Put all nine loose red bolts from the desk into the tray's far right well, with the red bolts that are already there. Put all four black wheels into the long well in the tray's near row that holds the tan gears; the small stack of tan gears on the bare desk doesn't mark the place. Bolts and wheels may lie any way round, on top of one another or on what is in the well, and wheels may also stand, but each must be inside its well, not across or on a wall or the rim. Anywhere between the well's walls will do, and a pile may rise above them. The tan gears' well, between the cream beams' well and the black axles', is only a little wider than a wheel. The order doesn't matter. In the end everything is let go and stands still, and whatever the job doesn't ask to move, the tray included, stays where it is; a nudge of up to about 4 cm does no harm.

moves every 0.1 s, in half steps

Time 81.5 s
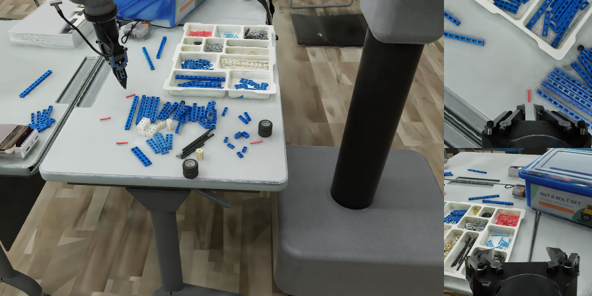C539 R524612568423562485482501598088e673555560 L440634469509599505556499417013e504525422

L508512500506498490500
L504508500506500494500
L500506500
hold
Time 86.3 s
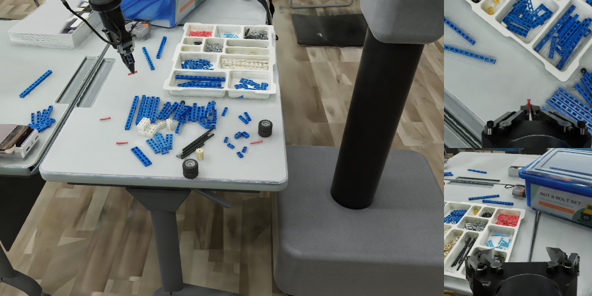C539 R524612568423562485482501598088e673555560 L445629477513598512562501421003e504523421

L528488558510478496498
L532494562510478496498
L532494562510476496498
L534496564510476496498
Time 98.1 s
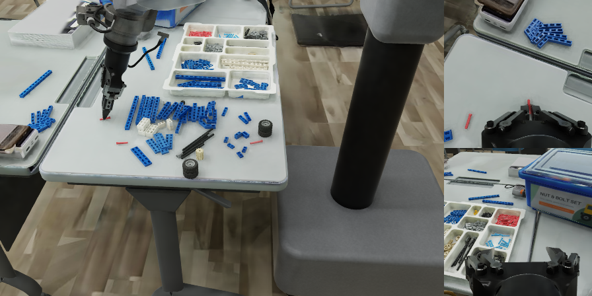C539 R524612568423562485482501598088e673555560 L430641448469595490466499594003e512533396

L502482502
L502460504
L498444504
L500446514
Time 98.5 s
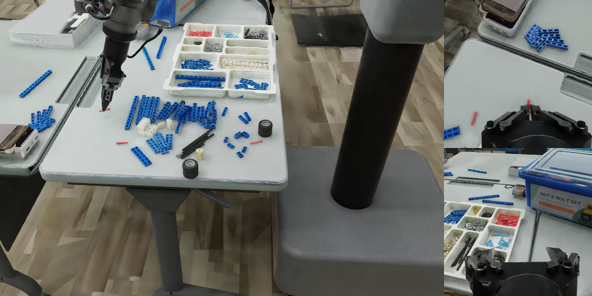C539 R524612568423562485482501598088e673555560 L431636448470595490466499594003e512530394

L506456522
L506476516
L500488508
L500496502
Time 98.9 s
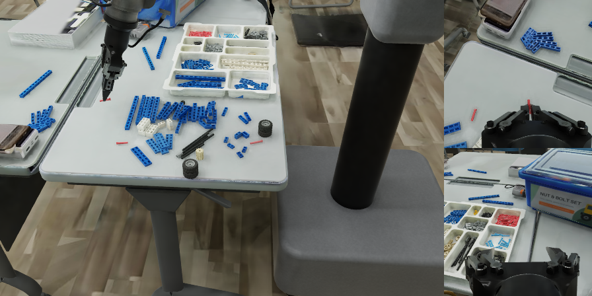C539 R524612568423562485482501598088e673555560 L431630450469595490466499594003e512528394

hold
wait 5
L506498518500508502498
L516496534502514504498
L526496552502522504498
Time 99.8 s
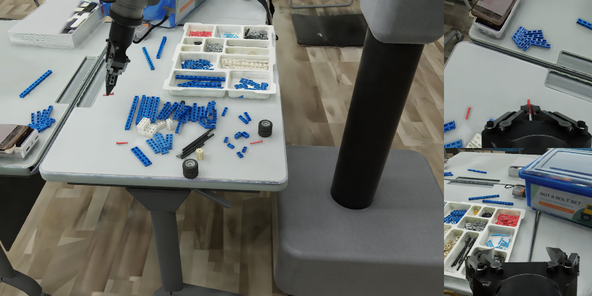C539 R524612568423562485482501598088e673555560 L433629455467594493473497596003e512527394

L530498558500524504498
L532496566500526504498
L534496568502528504498
L534496566502528504498
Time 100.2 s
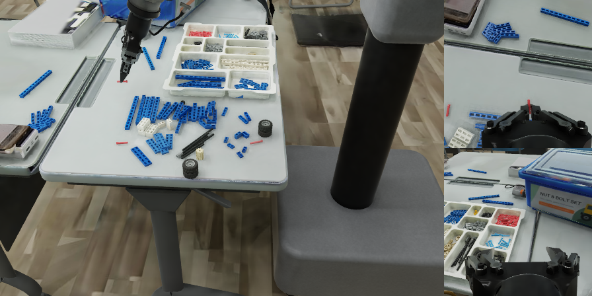C539 R524612568423562485482501598088e673555560 L439628468463593500490496599003e511527394

L534498564502526504498
L534498568502526504498
L534500566500528504498
L532500566500528504498
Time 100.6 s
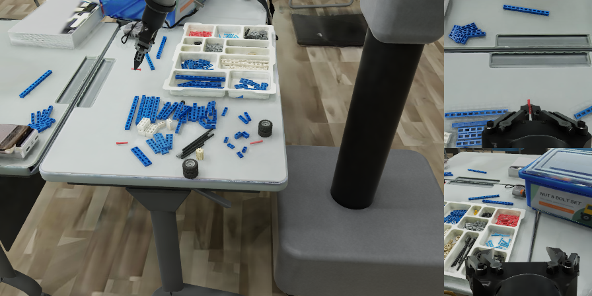C539 R524612568423562485482501598088e673555560 L445627481461591509509494599003e510526397

L534500566502526504498e490480526
L534498566502526504498e488476528
L532498562500526504498
L532500562500526504498
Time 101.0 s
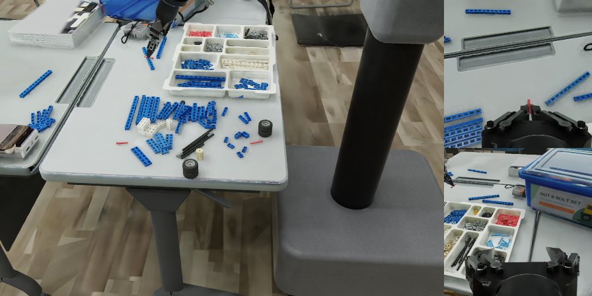C539 R524612568423562485482501598088e673555560 L452626495460590517527493596003e508523402

L534502564500528504498
L534502566500528504498
L532502564500526506498
L534502564502526506498
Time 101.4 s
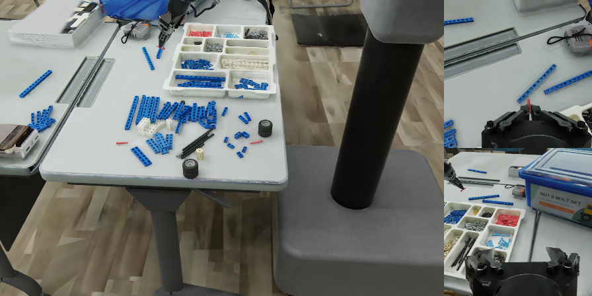C539 R524612568423562485482501598088e673555560 L458626508460588526545494589003e507523407

L536504564502526504498
L534506562500526502498e492494536
L534508564500526504498e492496538
L528506560500526506498
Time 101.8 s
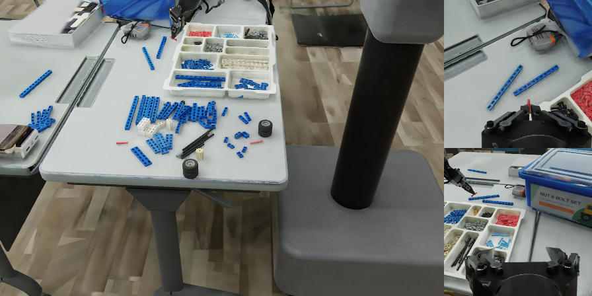C539 R524612568423562485482501598088e673555560 L464626520463587533559494580003e506522413

L530508560500526504498
L528510560500524504498
L528512560500524504498
L532518560500526504498
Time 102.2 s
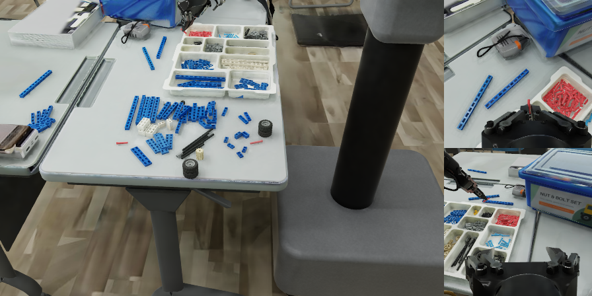C539 R524612568423562485482501598088e673555560 L471627535468585542575496566003e504523421

L530518558502524504498
L518514534500514502498
L514518526498512502498
L514520530500514504498
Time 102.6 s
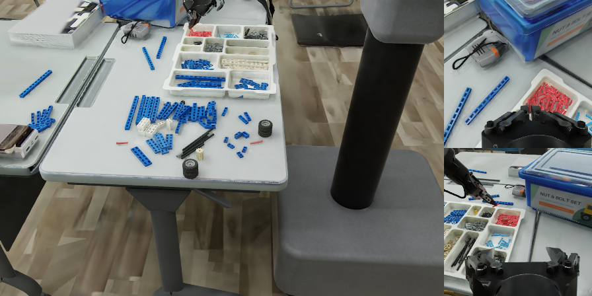C539 R524612568423562485482501598088e673555560 L475629543471584546583498556003e504524426

L518520530500514502498
L512516520500510500498
L504518514500508502498
L504522508498506502498
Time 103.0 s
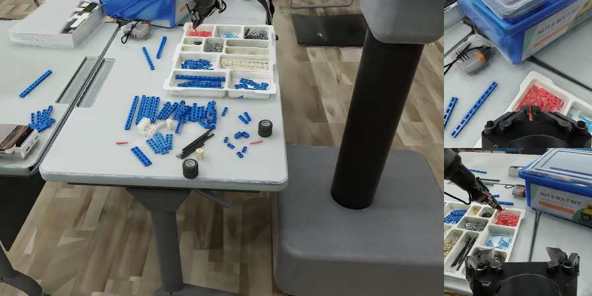C539 R524612568423562485482501598088e673555560 L477632548473583549586499550003e504525430

L506522506498506500498
L506516506500506500498
L502516504500504500498
L504516506500504500498
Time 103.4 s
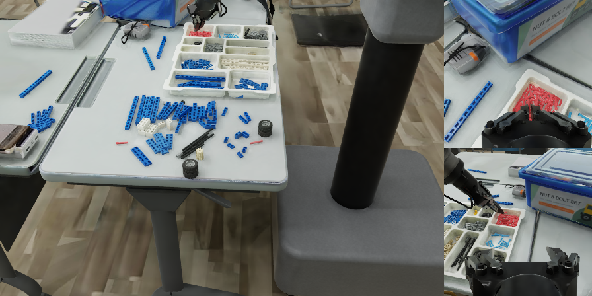C539 R524612568423562485482501598088e673555560 L478634549475583550588499547003e504527431

L504516506500506502498
L504514504
L502510500
L502506500
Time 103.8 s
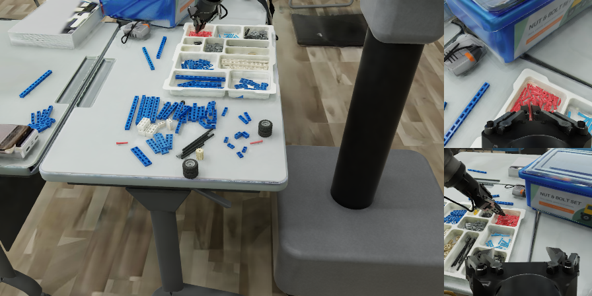C539 R524612568423562485482501598088e673555560 L479636550475583551589499545003e504527432

L502504500
L502504500
L502504500
L502504500
L502506500
L500504498
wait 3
L500502500500500500514
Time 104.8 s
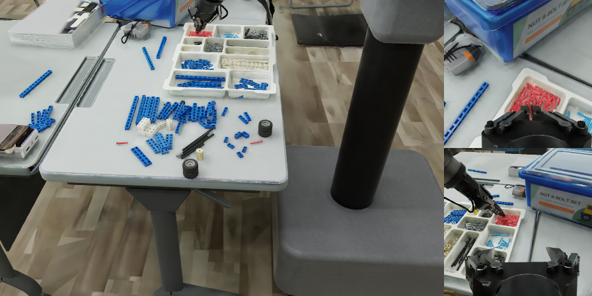C539 R524612568423562485482501598088e673555560 L479636550475583550589499545004e504528432

L498502500500500500510
L498502500500500500507
hold
hold
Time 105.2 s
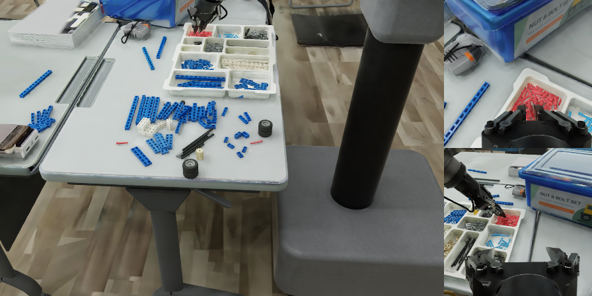C539 R524612568423562485482501598088e673555560 L478636550475583550589499545012e504527432

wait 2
L498486486498496498500
L494472474498490498500
L486466456500484498500
L486472442498484496500
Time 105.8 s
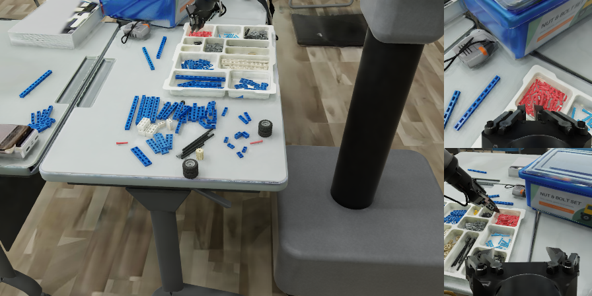C539 R524612568423562485482501598088e673555560 L477633545473584548586499551012e504525428

L486478432498482496500
L484478434498482498500
L486484434498482496500
L484484434500482496500
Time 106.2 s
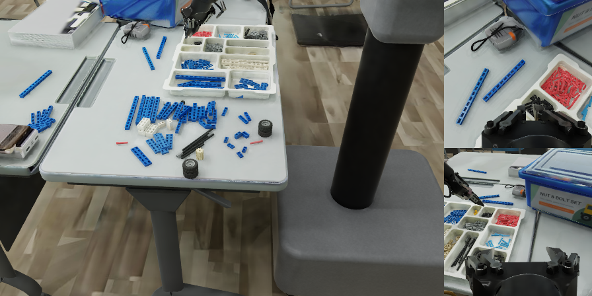C539 R524612568423562485482501598088e673555560 L474630530469586542578498562012e505523418

L482484432500482496500
L484488432498482496500
L484488434498482498500
L484488434500482496500
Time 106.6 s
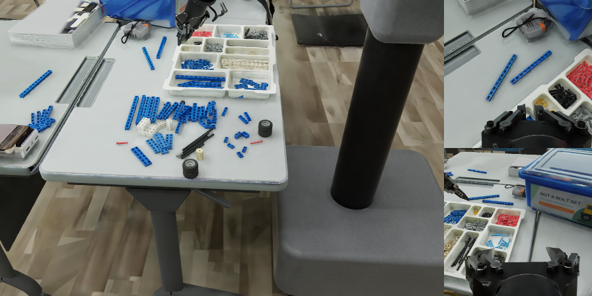C539 R524612568423562485482501598088e673555560 L470628516466587536569497572012e507521408

L484490432500482496500
L482490430498482498500
L484492432498482496500
L484494430498482496500
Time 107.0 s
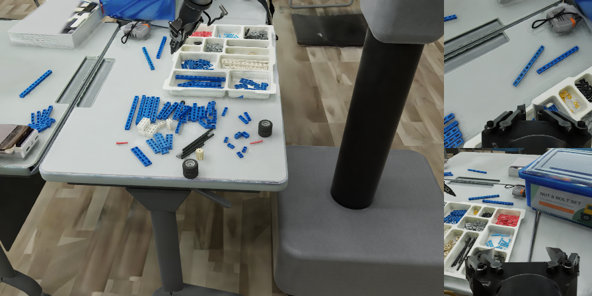C539 R524612568423562485482501598088e673555560 L466627502464588531559495581012e510519398

L482496428498482496500
L484496430498482496500
L482496428498482498500
L482496430498482498500
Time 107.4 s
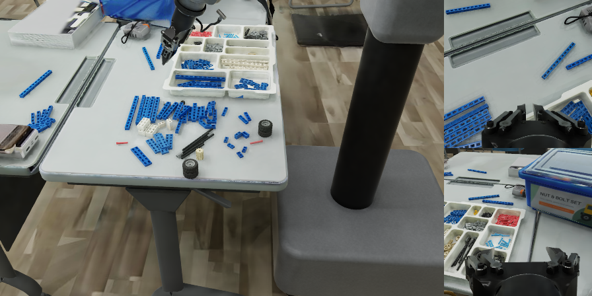C539 R524612568423562485482501598088e673555560 L462627487463589525547495588012e513517390

L484498428498480496500
L484498430498482496500
L482498430498482496500
L482500428498482496500
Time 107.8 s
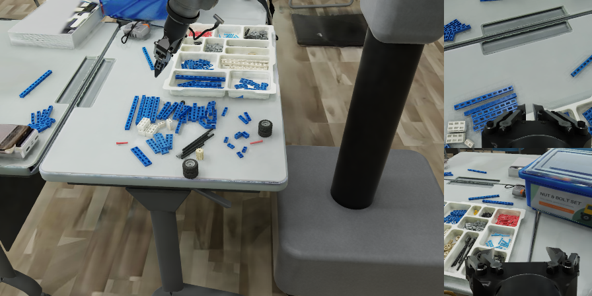C539 R524612568423562485482501598088e673555560 L459627473463591519535495594012e517517383

L480500426496480496500
L480502426496480496500
L480500430498482498500
L480502426498480498500
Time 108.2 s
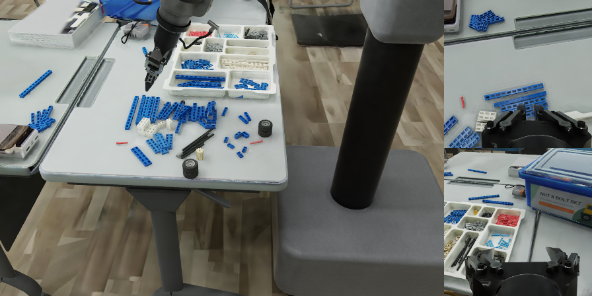C539 R524612568423562485482501598088e673555560 L455628457463592511520496598012e521516377

L480504426498480496500
L478504426498480496500
L478506424496480496500
L480508428496482496500
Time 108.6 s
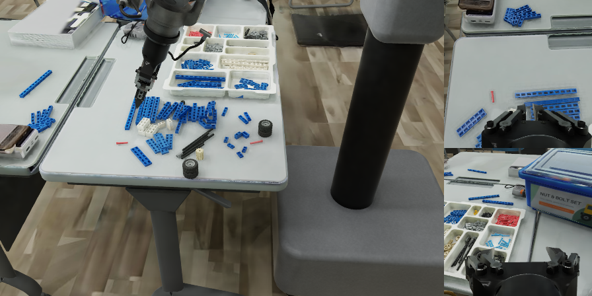C539 R524612568423562485482501598088e673555560 L451630442465594504507498600012e524516373

L488504456498490498500
L490506462500490500500
L492508462500490498500
L492510458498488498500e504494498
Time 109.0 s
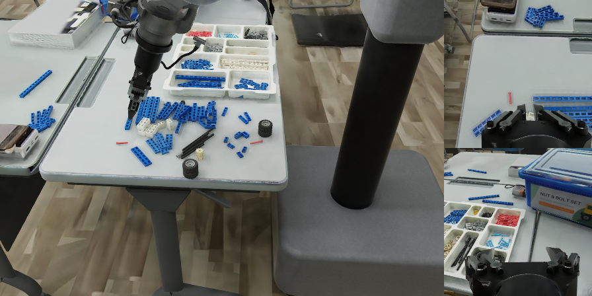C539 R524612568423562485482501598088e673555560 L449631434466594501499498600012e526516371

L494508470498492498500e500492500
L494508480500494498500
L494508484500494500500
L496510486500494500500
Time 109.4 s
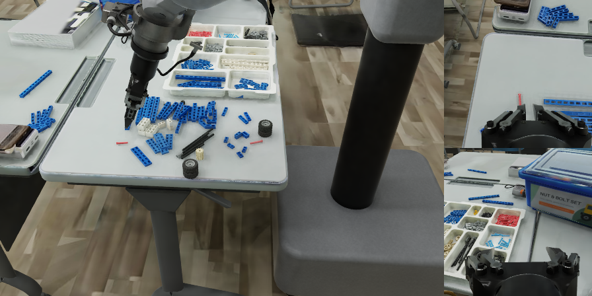C539 R524612568423562485482501598088e673555560 L447633430466594499495499600012e526516371

L500510488
L498510488500496498500
L498508488
L498508488498496498500
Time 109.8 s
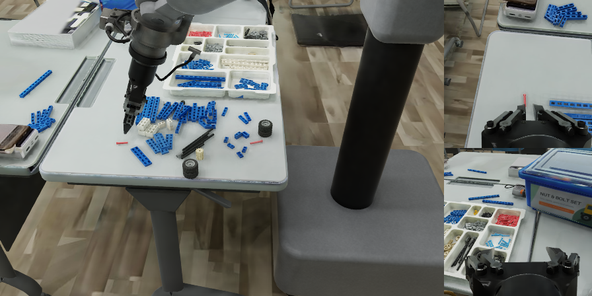C539 R524612568423562485482501598088e673555560 L447635428467594498492499600012e526517371

L500508492
L500504496
hold
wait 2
L498504500
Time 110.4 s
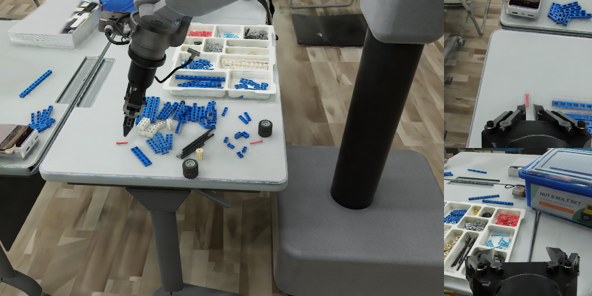C539 R524612568423562485482501598088e673555560 L447636427468595497491500600012e525517372

L494508500
L494512500
L494510498
L494512498
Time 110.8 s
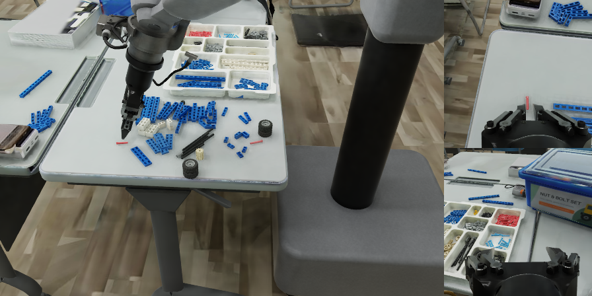C539 R524612568423562485482501598088e673555560 L445638427468595498491499600012e525518373

L494512498
L496512498
L498508498
L498508500
